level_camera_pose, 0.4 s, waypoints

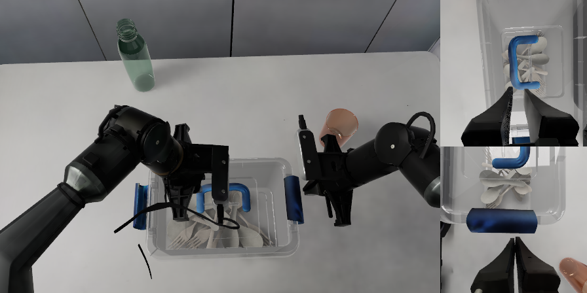R 174 686 209, -39 92 -1, -3 0 100, 0. L -43 645 211, 28 96 2, 4 1 -100, 14. Camera 834, 0 92 40, 100 0 0
R543671302461592499497500600000 L489661303528596502504501400014

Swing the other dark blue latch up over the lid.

R543671302462592499497500600000 L471660301533594503504502400000
